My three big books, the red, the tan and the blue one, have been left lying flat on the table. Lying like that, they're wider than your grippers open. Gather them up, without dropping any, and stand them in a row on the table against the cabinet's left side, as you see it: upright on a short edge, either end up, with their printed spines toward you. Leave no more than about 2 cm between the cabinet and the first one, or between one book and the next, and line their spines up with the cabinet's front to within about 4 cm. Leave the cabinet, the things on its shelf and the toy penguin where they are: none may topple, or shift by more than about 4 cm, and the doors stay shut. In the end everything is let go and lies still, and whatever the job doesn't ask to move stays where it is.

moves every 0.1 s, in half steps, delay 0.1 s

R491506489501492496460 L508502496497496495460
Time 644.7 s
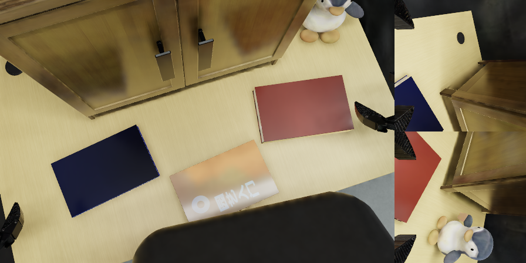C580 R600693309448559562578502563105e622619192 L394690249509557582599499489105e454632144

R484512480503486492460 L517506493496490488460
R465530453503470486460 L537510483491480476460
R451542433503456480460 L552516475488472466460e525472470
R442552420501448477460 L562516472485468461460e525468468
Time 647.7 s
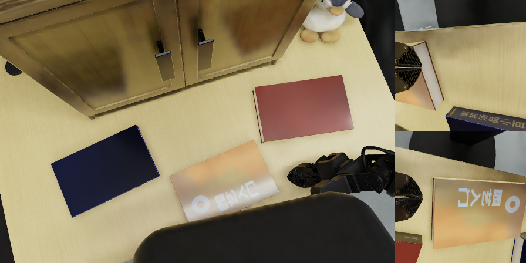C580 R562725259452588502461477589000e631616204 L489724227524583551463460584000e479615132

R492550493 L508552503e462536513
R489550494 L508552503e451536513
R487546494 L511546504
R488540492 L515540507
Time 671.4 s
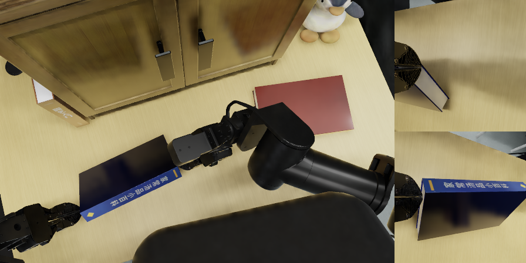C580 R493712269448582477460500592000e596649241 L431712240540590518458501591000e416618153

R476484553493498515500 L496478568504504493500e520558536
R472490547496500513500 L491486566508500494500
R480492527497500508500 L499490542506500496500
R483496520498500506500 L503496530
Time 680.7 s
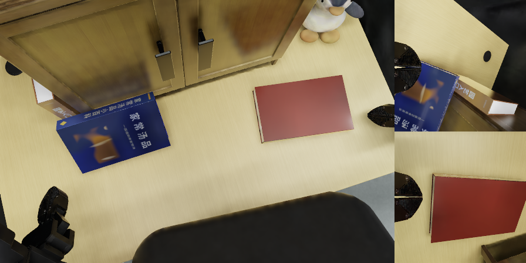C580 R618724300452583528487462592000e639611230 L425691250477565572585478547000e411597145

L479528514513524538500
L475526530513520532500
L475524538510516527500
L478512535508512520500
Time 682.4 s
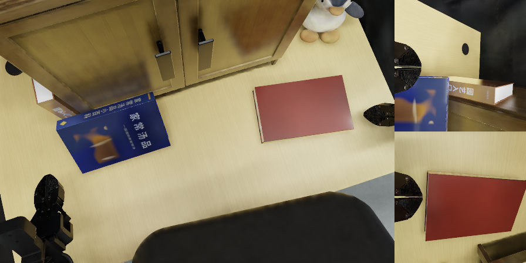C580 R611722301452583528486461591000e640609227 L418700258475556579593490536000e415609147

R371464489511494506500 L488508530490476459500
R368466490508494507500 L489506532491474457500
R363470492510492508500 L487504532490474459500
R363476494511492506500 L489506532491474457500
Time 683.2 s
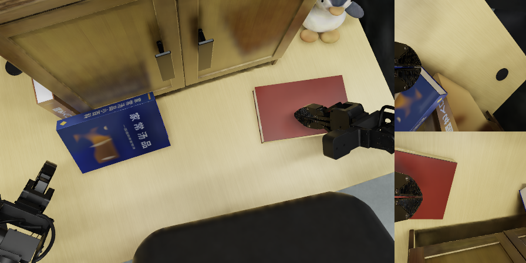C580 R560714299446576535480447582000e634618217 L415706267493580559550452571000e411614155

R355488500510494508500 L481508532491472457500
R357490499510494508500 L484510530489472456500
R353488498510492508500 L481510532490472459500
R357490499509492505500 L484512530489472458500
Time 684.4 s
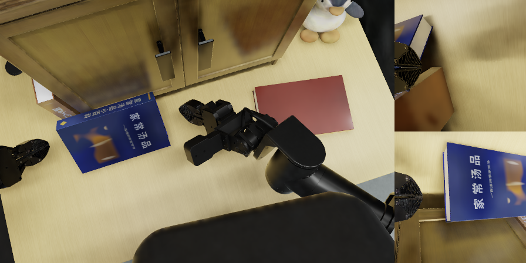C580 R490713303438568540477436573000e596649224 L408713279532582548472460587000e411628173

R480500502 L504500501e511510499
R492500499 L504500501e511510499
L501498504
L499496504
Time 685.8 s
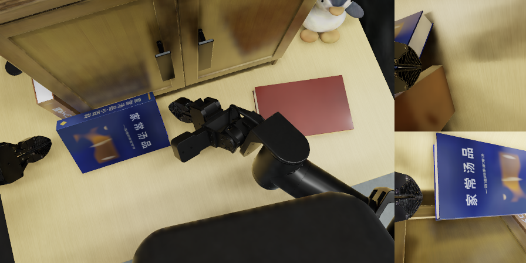C580 R485715305438568540477436573000e590651227 L410714281533581548473460587000e413631176

R477508511e491502528 L515516518
R477506507e494502530 L516512514
R478504501 L522506509
R478502495 L523504508
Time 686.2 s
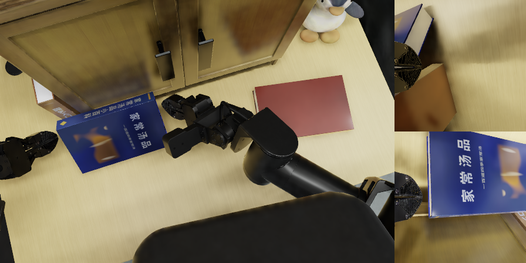C580 R481717306438568540476436573000e587652231 L412716284532582548472460587000e414633178

R477498492 L527502507
R477500494 L526504504
R483498494e497500514 L522502503
R486496491e504498514 L521502501
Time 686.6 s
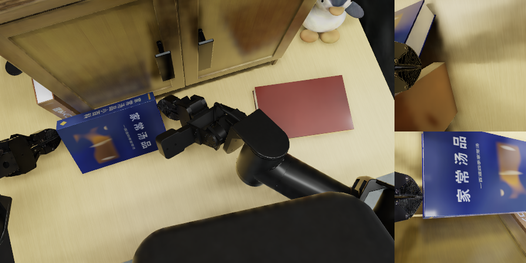C580 R479717307440569541477436574000e586652232 L414716286531582548472460587000e415634178

R491486478 L523492487
R494476466494496504500 L527484475
R500470449492494506500 L528478461499504496500
R503470442490494505500 L528476453500504494500
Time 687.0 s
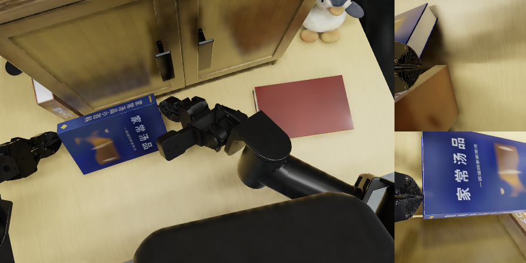C580 R480715303439569539476438574000e589652232 L416714281531582548472460587000e415632173

R507476435490494505500e535490482 L531482445500502494500
R508484437490496505500e535490484 L529490444497502495500e514486452
R503490453492496504500 L524496460
R499496458493496502500 L521500467
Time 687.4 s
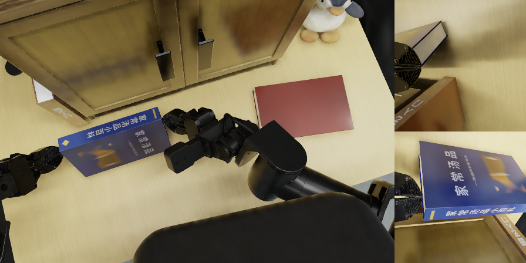C580 R483712294437570534476441577000e594650229 L418711272533582547471461588000e416629165

R501498458493496502500 L521502469499502496500
R501500458495496503500 L521502469
R499500466495496503500 L518502477
R497500470495496503500 L517502480
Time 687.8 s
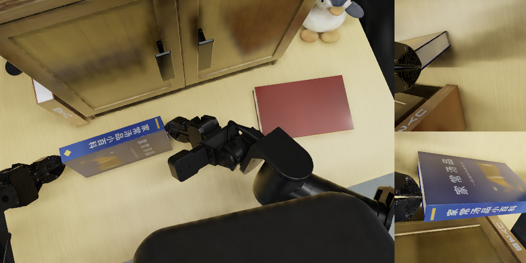C580 R485712289437571532475443578000e597649226 L420711267534582546471462588000e417628161

R497500472 L516502482
R496500473 L516502484
R496500473 L516502484499502496500
R496500473496498501500 L516502484
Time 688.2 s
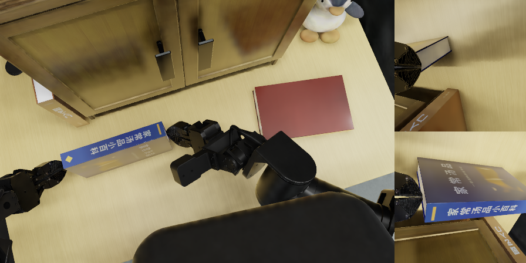C580 R485712287437571531475444579000e598649225 L421711265534582546471462588000e418627159

R496500473 L515502486
R495500477 L515504488
R494500481 L515502492
R493500483 L514502496
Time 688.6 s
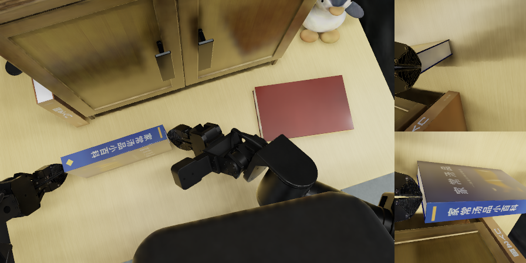C580 R486712285437571530475444579000e599648224 L421712263535581546471462588000e418626158

R492500485 L514502496
R494498487 L514502496
R494498487 L514502496
R494500487 L511502497
R494500487 L511502497
R494498487 L511502497
R494498487 L511502497
R494500487 L511502497
R494500487 L511502497
R494498487 L511502497
R494498487 L511502497
R511500493 L492500491
R528500499 L472500484
R543500510 L475498487485502495540
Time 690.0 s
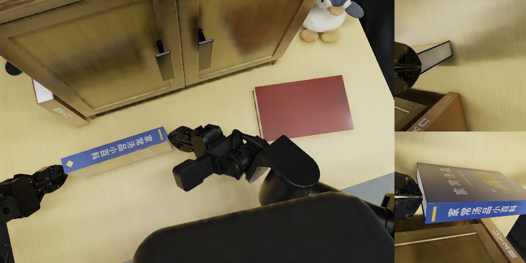C580 R487712283435571528474446580000e602647224 L421711262537580546472462588000e417626160

R556500523 L481498494469500492540
R580504525499504497500 L495490509468500489540e489522547
R604508522497506497500 L494490511468500489540e496530551
R625512525497506495500 L508494515474498489538
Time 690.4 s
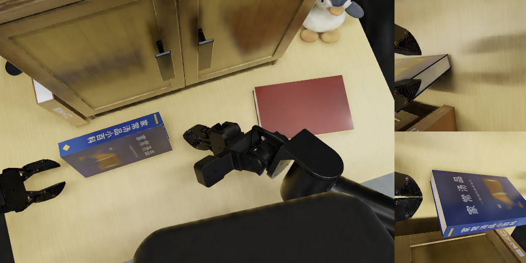C580 R501713286436572527475447581000e612641224 L419711260544586525470488595047e414627166

R632514523497506495500 L515496518477498492527
R633514523498508493500 L540500518485498495514
R634514521498508493500 L558500523492498497505
R632512521496506494500 L574500525
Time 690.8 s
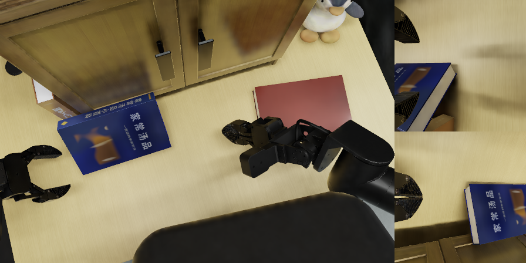C580 R526715289439574528478450584000e626629225 L426711263547587516468500595074e415632173

R636516522496506492500 L577498528
R635516524498508493500e544438500 L579498528
R635516520496508492500e536442499 L578498526
R637516520496506492500 L559498520
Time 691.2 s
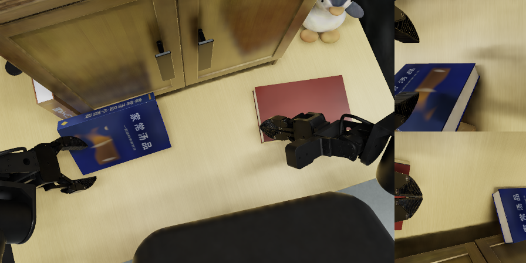C580 R551718292442576528481454587000e636616226 L442711268547587515469500595074e419636175

R634514521498506493500 L542498514
R636514522496508492500 L516500508500500500460e487492508
R635514520496506492500 L505500504500500500460e479486506
R634512521496506492500 L492500499499500502460
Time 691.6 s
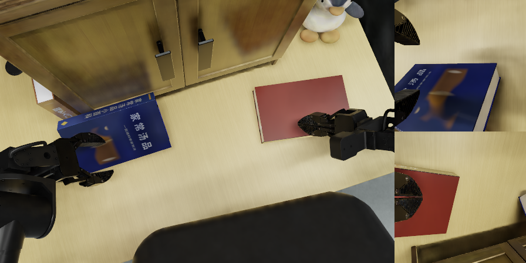C580 R576720295445579527482457589000e641607228 L447710270548587515469500595049e420637177

R636514522496508492500 L498500499500500500460
R635514524498508493500 L498500499500500500463
R633512523498506493500 L496502501499500502474
R619510523497506495500 L496486499499500502490
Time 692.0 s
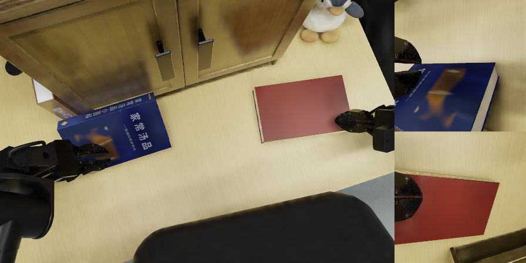C580 R602723297449582527485461591000e642604232 L447710270548586515469500595000e418636177

R606508523497506495500 L498470499
R575506516497504495500 L491458495509506509500
R549504516 L482456485515512520500e466458468
R522500511 L477462473520520530500e460442455
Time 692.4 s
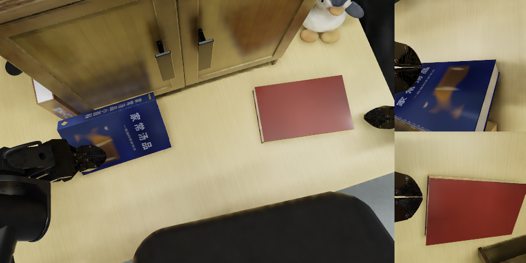C580 R617724300451583526486463592000e641606235 L445703269542589518473493596000e415632173

R510500508 L474466470524524535500
R501498504 L478472463523526533500
R501498504 L477472463522528535500
R503498505 L476476465522528535500
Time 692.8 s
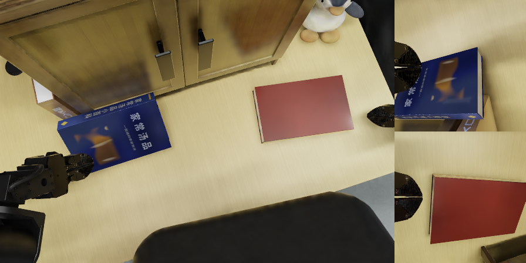C580 R618724300451583527487463592000e641606236 L439696264522593529496471596000e409619164

R503498503 L478476463520528534500
L479482461518528534500
L481484462518530534500
L481488462516530535500
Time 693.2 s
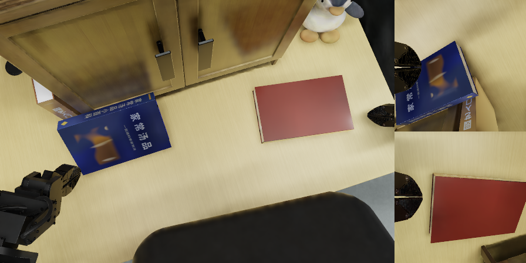C580 R618724300452583527487462592000e641606236 L434691259506591542524458587000e406606155

L481490462515528537500
L484494465515528537500
L487498464514528534500
L487502468513528536500
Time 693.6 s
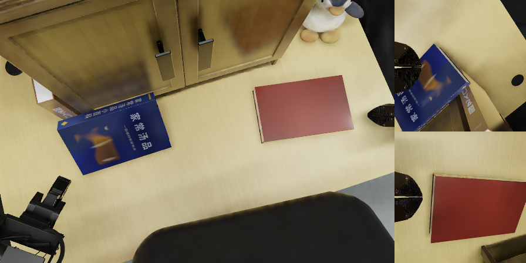C580 R618724300452583527486462592000e641606236 L430689254492584554554458573000e409598148

L485506470513526538500
L487512475513526536500e526492473
L485518476511526535500e525500477
L484524484513524538500
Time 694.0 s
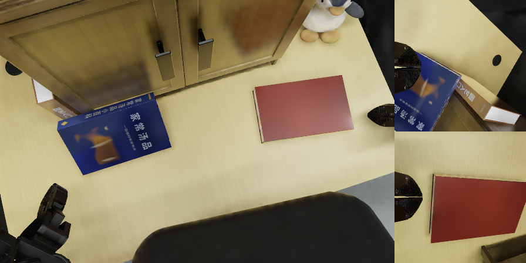C580 R618724300452583527486462592000e641606236 L427689251482573566578470555000e413596143

L484528491513524538500
L482530503513522536500
L479530514515522537500
L476528528513518532500
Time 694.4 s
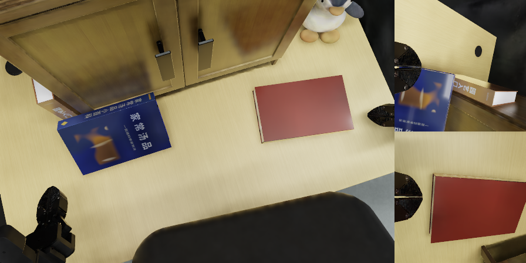C580 R618724300452583527486462592000e641606236 L423694252476558578592489537000e416601142

L475526538511514525500
L480514535509510516500
L487510521505506510500
L495504509503502505500
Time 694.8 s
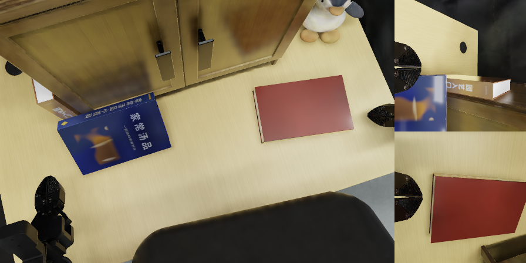C580 R618724300452583527486462592000e641606236 L419697257475551583596499529000e418608144

L499502504
hold
hold
hold
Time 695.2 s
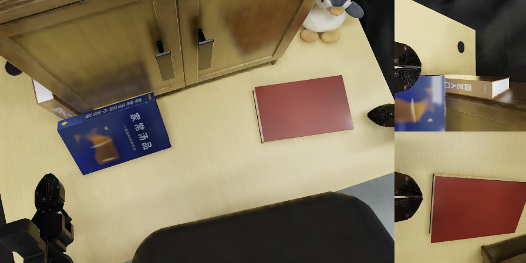C580 R618724300452583527486462592000e641606236 L419697258475550583596500529000e418609144

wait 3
R484496505 L497502503498496493500
R465490510502500501500 L496504505496492488500
R424478519507496504500 L492506516494486475500
R395470524509494505500 L488508523491478463500
R376464524509494505500 L486506529490474461500
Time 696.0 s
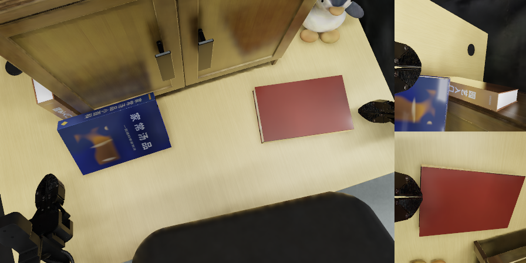C580 R606721304451582530486459590000e642604235 L418701259476560576590484540000e417610145

R371464520509492503500 L487506532490474459500
R366470510509492505500 L487506534489474456500
R363476505511492506500 L483506532489472458500
R361484494511492506500 L483504532490472459500e497526522
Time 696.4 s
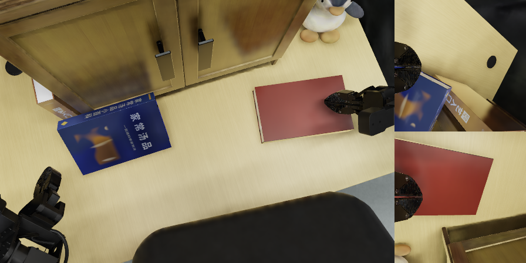C580 R581715308448579533482452586000e642605233 L416704264483574565571463560000e415613149

R357488486510494508500 L484508530490474459500
R356490484508494507500 L480510529489472458500
R355490481508492507500 L477508532489472458500
R354488483510492508500e452578480 L479508531489472456500
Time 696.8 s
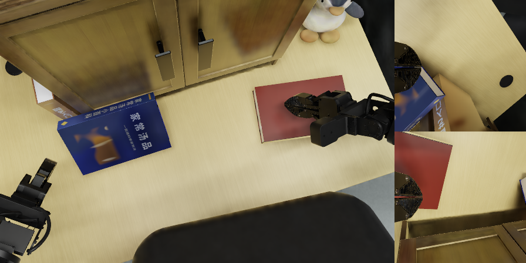C580 R554714305445575536479446581000e636616230 L415707268497583556542450576000e414618155

R355490481510494508500e443582481 L479510531489472458500
R356490484510494508500 L480510529489472458500
R356490484508492507500 L484512528489472456500
R359494487506494506500 L482514528487470456500
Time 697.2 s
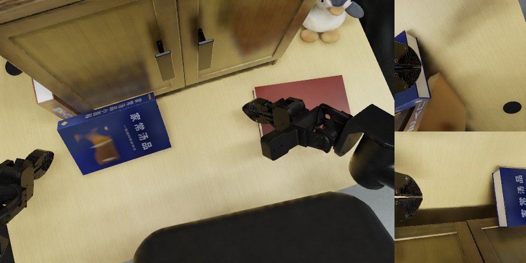C580 R527713302441571539477439576000e625631228 L412710273514586549508450586000e412624164

R365494489506494506500 L482514528487472458500
R375502496505496504500 L487512527489476463500
R380506504 L488510523492478466500e510530541
R394506507 L492508516496484475500
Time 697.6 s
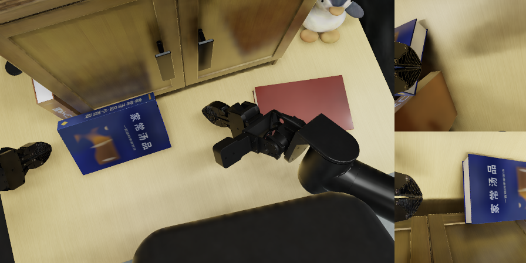C580 R502714302439568540477436573000e609643229 L410713278530584545479460589000e413629172

R408506510 L492504512496490486500
R439506507 L496500507497496495500
R459502503
R480502502
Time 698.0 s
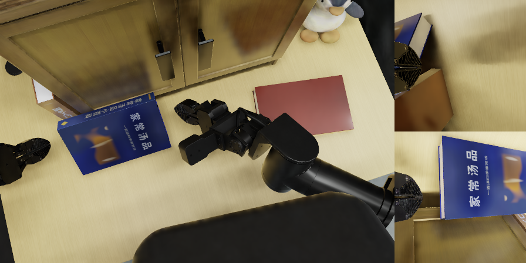C580 R489714303438568540477436573000e598649231 L409714279533583545472462588000e414631175

R490500499
hold
hold
hold
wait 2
